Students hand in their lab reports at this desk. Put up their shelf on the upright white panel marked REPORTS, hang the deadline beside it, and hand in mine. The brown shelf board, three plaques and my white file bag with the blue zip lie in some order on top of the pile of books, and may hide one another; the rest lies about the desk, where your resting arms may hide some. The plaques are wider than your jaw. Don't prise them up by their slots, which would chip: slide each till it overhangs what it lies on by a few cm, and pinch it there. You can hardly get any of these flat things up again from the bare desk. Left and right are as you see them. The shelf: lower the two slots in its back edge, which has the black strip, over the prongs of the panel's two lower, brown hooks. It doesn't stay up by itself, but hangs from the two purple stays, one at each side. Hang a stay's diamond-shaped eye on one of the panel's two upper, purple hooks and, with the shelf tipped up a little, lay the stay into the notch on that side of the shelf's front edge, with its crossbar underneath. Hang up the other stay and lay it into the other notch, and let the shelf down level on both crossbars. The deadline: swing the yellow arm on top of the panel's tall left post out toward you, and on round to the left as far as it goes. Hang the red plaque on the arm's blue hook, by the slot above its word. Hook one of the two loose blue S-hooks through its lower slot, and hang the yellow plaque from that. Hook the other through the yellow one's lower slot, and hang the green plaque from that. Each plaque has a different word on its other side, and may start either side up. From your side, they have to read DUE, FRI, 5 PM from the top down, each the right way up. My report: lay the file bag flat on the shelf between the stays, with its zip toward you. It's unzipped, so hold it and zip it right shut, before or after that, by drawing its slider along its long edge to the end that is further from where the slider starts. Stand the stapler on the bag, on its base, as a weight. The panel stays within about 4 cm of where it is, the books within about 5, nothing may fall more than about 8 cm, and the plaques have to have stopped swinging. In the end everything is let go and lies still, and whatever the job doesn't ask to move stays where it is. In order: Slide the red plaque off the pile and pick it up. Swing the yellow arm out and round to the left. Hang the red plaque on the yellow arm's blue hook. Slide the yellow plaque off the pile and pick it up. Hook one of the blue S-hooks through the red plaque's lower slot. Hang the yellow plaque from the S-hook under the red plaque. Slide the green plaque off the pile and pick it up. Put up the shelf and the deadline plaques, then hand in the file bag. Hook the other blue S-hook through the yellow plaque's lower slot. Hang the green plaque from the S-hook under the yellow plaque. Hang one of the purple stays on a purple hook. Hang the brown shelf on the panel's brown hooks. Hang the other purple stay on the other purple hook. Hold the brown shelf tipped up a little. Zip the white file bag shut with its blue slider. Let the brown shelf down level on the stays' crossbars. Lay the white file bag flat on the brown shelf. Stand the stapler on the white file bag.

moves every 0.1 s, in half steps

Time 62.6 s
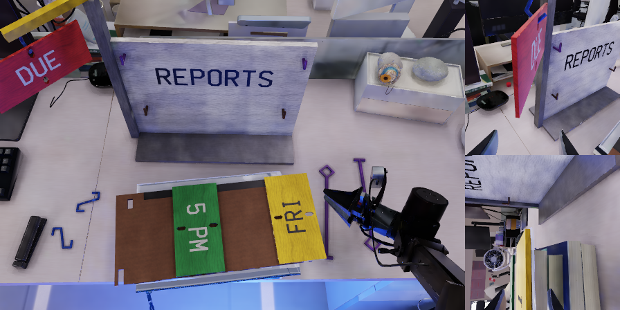C560 R556694335418519554522598499028 L399637338559522577580491441043

R471510467485502547500 L543622440440486520500
R480496480495500528500 L551630441433490529500
R491486491503498510500 L554632445430494533500
R498486500506498501500 L555632458429500541500
R498494498 L554634467429504547500
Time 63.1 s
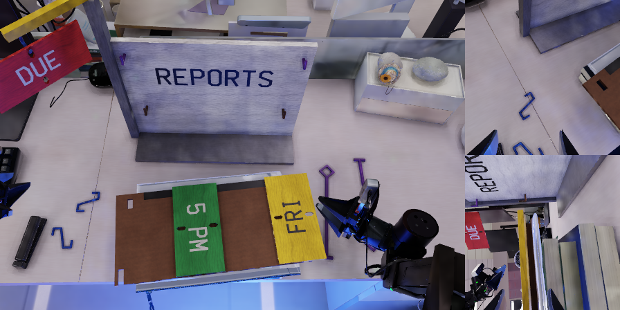C560 R553695332416508554505600493028 L412665327542572555586487450043

R498494498 L550634481428510555500
R498496496 L547636493425516560500
R500496498 L539630510433520559500
L532620521442522556500
L518604538455518544500
